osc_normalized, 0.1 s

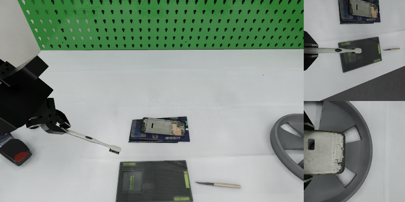R 438 -566 91, 49 8 -87, 5 -100 -6, 74. L 414 242 205, -11 -56 -82, -98 18 0, 10. Camera 131 26 580, 70 -2 -71, -2 -100 1

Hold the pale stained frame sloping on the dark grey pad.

[-0.008, 0.105, 0.013, 0.022, -0.018, 0.057, 0.40, 0.000, 0.000, 0.000, 0.000, 0.000, 0.000, 0.95]
